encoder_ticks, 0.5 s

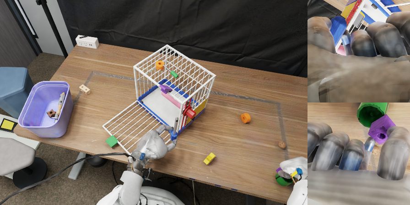R joints -89 -26 20 -131 -66 -30 45, 401 -477 87, 13 8 -99, -57 82 -1, 27, tips -46 -151 218, -50 -200 220, -19 -163 137, 1 -168 131, 22 -172 125. L joints 83 12 33 -118 37 15 22, 426 -39 132, 46 -78 -42, 86 51 -1, 22, tips -40 146 213, -42 191 217, -11 152 137, 10 155 132, 31 158 127. Camera 35 -43 880, 58 12 -80, 21 -98 0
1030,1753,2279,560,1292,1709,2563,27,-46,-151,218,-50,-200,220,-19,-163,137,1,-168,131,22,-172,125,2992,2185,2426,703,2470,2221,2301,22,-40,146,213,-42,191,217,-11,152,137,10,155,132,31,158,127

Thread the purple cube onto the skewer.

985,1763,2222,572,1303,1783,2463,12,-46,-151,218,-50,-200,220,-19,-163,137,1,-168,131,22,-172,125,2992,2185,2426,703,2470,2221,2301,3,-40,146,213,-42,191,217,-11,152,137,10,155,132,31,158,127
